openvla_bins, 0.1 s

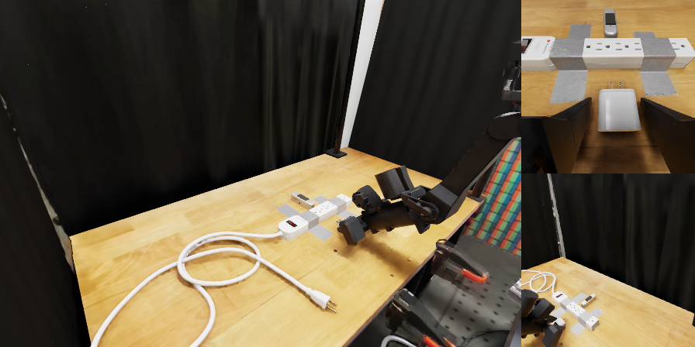R 242 144 723, -47 32 82, 80 -25 55, 59. Camera 460, 3 -90 -44

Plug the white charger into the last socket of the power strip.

128 129 128 140 124 136 177
